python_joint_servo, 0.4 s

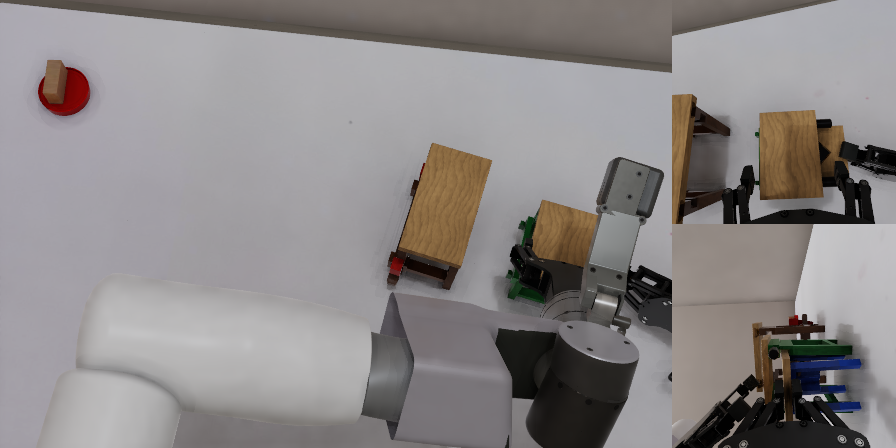R joints 36 48 -61 -50 113 50 57, 510 -214 72, 49 87 1, 1 1 -100, 7. L joints -86 -3 101 -84 -135 6 76, 495 -150 123, 63 -9 -77, -14 -99 0, 72. Camera 188 36 993, 33 5 -94, 16 -99 0
right.servo_j([0.631, 0.844, -1.056, -0.870, 1.975, 0.879, 0.998])
right.gripper.move(0.007)
left.servo_j([-1.495, -0.061, 1.767, -1.464, -2.359, 0.096, 1.322])
left.gripper.move(0.072)

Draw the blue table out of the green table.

right.gripper.move(0.000)
left.servo_j([-1.469, -0.077, 1.793, -1.387, -2.334, 0.118, 1.265])
